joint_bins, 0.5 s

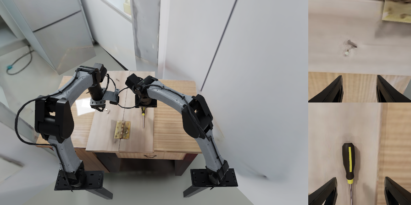R joints 46 128 112 -64 13 45, 358 5 105, 28 -3 -96, 0 -100 3, 63. L joints -13 108 88 -71 0 76, 340 236 121, -2 0 -100, -100 -3 2, 45. Camera -151 -6 913, 54 -3 -84, -2 -100 2

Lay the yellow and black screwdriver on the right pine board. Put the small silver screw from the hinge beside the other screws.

128 128 128 128 128 128 167 129 128 129 128 128 129 120
